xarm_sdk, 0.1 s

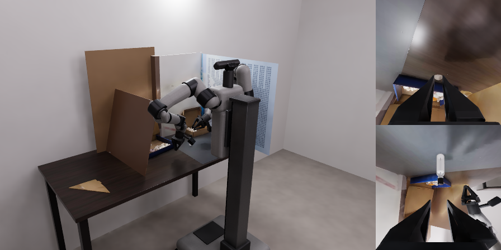R 366 -89 129, 27 79 -56, -95 32 0, 34. L 276 142 67, 21 10 -97, -49 87 -1, 17. Camera -1056 1175 845, 72 -61 -34, -65 -76 0
right.set_servo_cartesian([365.6, -89.4, 128.9, -179.6, 56.1, -108.2])
right.set_gripper_position(323)
left.set_servo_cartesian([276.2, 142.5, 67.0, -179.2, 13.2, -150.7])
left.set_gripper_position(160)

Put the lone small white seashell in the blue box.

right.set_servo_cartesian([365.6, -89.4, 129.0, -179.5, 56.1, -108.2])
right.set_gripper_position(339)
left.set_servo_cartesian([279.2, 135.9, 68.9, -175.7, 13.2, -141.8])
left.set_gripper_position(116)
